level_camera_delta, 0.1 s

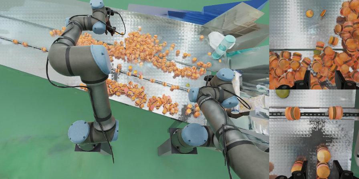R 461 928 411, 0 100 0, 96 0 -29, 44. L -187 815 918, 10 95 29, 95 0 -32, 43. Camera 999, 1 88 47, 100 -1 0

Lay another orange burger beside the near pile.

R438484538500485500499 L500500500500500500501
